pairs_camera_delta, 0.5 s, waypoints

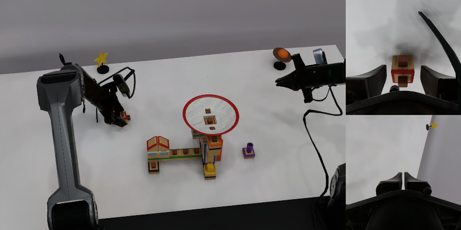R 320 -99 1289, -69 7 72, -35 -90 -25, 4. L -165 4 1386, 49 50 71, -23 -71 66, 53. Camera 1047, 0 -68 -73

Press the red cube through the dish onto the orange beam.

R: position x=+0 y=+0 z=+0 rotation rx=-0.6 ry=-0.5 rz=+0.2 grip=-1 | L: position x=-1 y=+0 z=-1 rotation rx=+0.0 ry=+0.0 rz=+0.1 grip=-53
